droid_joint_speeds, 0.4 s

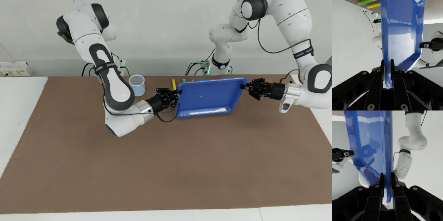R joints 5 37 18 -87 70 83 58, 486 56 228, -59 81 -4, -81 -59 1, 13. L joints 0 21 21 -101 -55 54 -36, 458 362 231, -42 -89 -18, 90 -44 4, 13. Camera 1051 -32 875, -58 3 -81, 4 100 2

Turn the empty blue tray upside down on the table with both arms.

[-0.05, 0.41, 0.05, 0.15, 0.27, -0.10, 0.66, 1.00, 0.13, 0.58, -0.10, 0.36, -0.35, -0.31, -0.85, 1.00]
